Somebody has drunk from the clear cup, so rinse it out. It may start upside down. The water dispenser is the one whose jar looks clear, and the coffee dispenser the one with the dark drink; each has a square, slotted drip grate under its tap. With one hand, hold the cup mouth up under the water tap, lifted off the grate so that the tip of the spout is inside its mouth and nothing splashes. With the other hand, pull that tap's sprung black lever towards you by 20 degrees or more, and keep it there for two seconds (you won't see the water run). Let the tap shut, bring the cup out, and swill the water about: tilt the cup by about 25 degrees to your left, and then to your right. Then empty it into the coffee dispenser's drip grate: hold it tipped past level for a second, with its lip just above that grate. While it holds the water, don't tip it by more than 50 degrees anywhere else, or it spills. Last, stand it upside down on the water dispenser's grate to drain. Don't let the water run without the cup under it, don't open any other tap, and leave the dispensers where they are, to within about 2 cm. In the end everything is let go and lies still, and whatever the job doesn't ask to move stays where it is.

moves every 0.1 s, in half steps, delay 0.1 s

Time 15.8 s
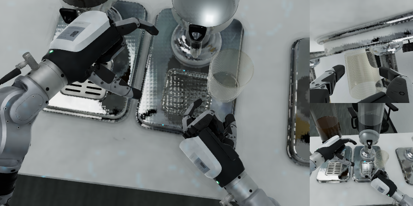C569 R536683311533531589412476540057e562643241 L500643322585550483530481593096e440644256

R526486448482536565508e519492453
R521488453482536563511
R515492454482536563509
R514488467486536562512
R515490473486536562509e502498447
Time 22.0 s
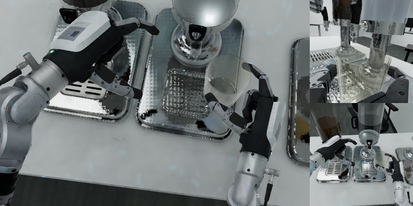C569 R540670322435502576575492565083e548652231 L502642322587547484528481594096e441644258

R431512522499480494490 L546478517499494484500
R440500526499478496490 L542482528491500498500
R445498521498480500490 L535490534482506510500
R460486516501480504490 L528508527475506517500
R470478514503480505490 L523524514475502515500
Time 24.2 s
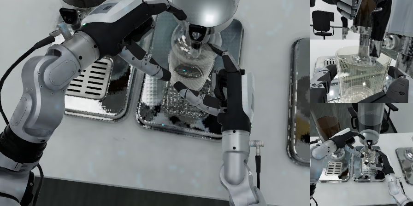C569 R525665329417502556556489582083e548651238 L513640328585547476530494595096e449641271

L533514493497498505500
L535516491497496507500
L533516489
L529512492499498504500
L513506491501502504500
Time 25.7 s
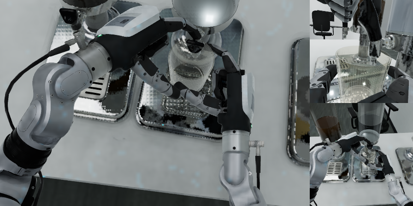C569 R525666329417502556556490582083e548651238 L518643321580551468539496592096e449642270

L502506487496506501500
L502506487496506501500
L502506487496504501500
L502506489
L502506491
L501506494
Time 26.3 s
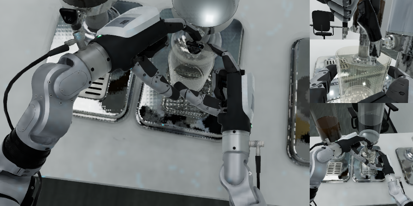C569 R525666329417502556556490582083e548651238 L518642321580550467540496592096e449642270

L501504494
L501504494
L501504496
L501504496
L501504496
L501504496
L501504496
L501504496
L501504496
L501504496
L501504496
L501504496
L501504496
L501504496
L501504496
L505504505498496500500
L511504514498490500500
L516506527498484500500
L514506538500480502500
L508506539500480502500
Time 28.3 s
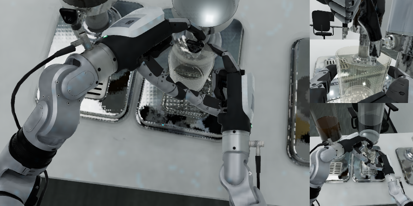C569 R525666329417502556556490582083e548651238 L521643322581549469536498593096e451642271

L503506534500482502500
R502512500498504500490 L486498529502486502500
R502524500498510500490 L471488526502490502500
R496534493496510501490 L451478528504492501500
R489536486494508501490 L435468533508492498500
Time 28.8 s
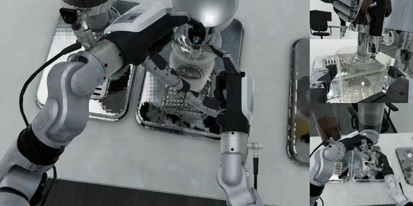C569 R526669329420503560560491580083e547652237 L519643325582550472532500595096e451642270

R474524475496498501490 L418470527524490495500
R465514466498490502490 L408474518538486494500
R450498453502478500490 L390478502552478494500
R440484445506470499490 L377470496562470494500
R426468435508456498490 L367474486558462493500
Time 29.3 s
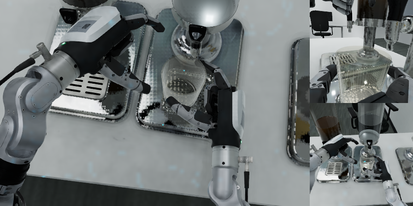C569 R521672322418503556556493582083e546652234 L501645325584552486524487596096e442644259

R414456429506446501490 L365472480552458494500
R414450429501438496490 L364476474538454494500
R418448435495436493490 L363482470530452496500
R434466454489440478490 L365488466520452498500
R447480472487444464490 L363496460515452501500
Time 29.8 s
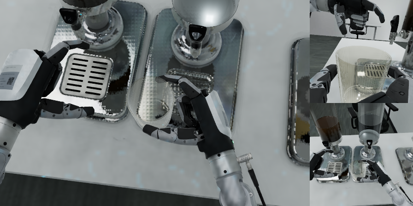C569 R504663308402512513512490599083e556648231 L469649315583549526491467594096e439643226

R467492490482452453490 L376500460509456504500
R479500498480460449490 L384504462505458505500
R488504500477474458490e522472549 L409504473503468505500
R494504501477484468490 L429504480501474506500
R503502504486494482490 L455498491503484504500
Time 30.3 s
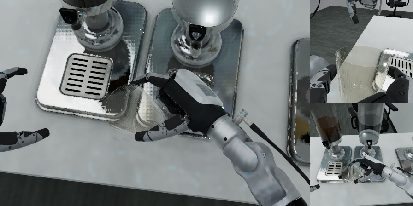C569 R497662306412543480480505598083e564641239 L450652307573552544470467589096e443638212

R510498508495500493490 L471494496505488503500
R512496508504506511490 L480492500504492501500
R515492511509508523490 L482492502504494501500
R519486513515516542490 L482492502505494503500
R521476514519522555490 L482494502503494504500
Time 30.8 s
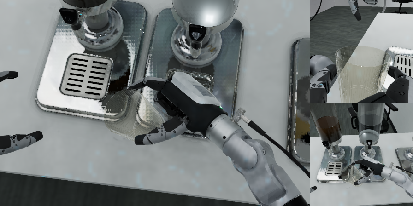C569 R498663305409537481481503598083e562643238 L447652306572551546467467588096e444638211

R524470509519530565490 L486494501503496504500
R528468509516534568490 L492498502
R532470506510538569490 L496498501
R535474503506540568490
R538478498503540565490
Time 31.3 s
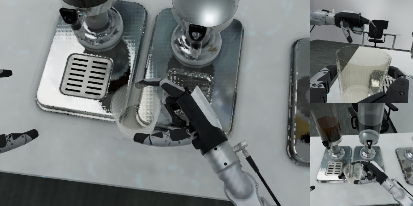C569 R501660305400495503503491600083e552650232 L446651306571552548466465587096e444637211

R540482494502540561490
R535488491503532546490
R529494490503524534490
R516500491502512518490
R507502493500506510490
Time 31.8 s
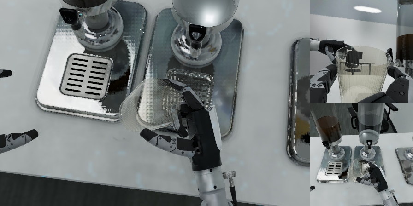C569 R507656305412460526531494595083e541654230 L446651306571552548466465587096e444637211

R487508496499494494490
R470512502497486484490
R449520508497474464490
R433522511496466450490
R425526525498466437490
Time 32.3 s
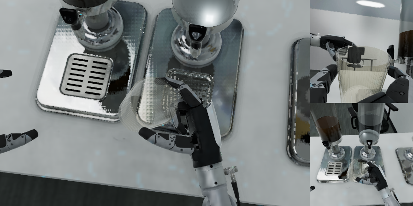C569 R504658306406471520523491597083e543653232 L446651306571552548466465587096e444637211

R428530537499470433490
R431528561498482429490
R437528580498494429490
R443528593500510429490e472490565
R451528600502520428490e455488570
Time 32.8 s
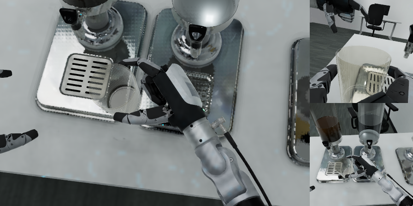C569 R489662318403522503500485599083e548650243 L446651306571552548466465587096e444637211

R465530589506526427490
R479534580509528425490
R486532552520522427490
R491526535530514425490
R496528519536506423490
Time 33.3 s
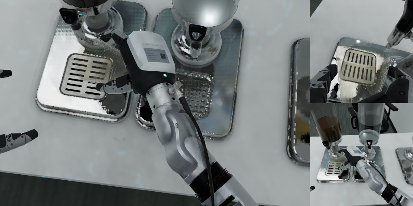C569 R481668334428567519503476597083e538646256 L446651306571552548466465587096e444637211

R492526512538500425490
R491528506538492427490
R490530502540486427490
R481522498541476431490
R471512496542466434490
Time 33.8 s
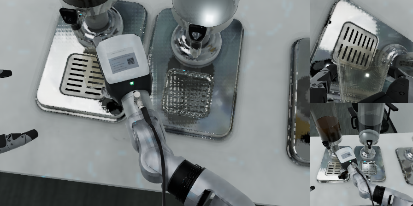C569 R478675334468588535479457588083e533643260 L446651306571552548466465587096e444637211

R468496502543462440490
R469486506542460445490
R478482511534468456490
R487480515528476466490
R499486515518490480490
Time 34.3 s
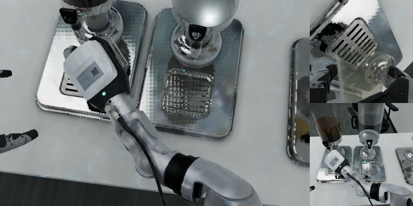C569 R471675334490584553437453562083e531639264 L446651306571552548466465587096e444637211

R507490515512498489490
R507490513507502496490
R507488515506504499490
R507488513506504499490
R507486513506504501490
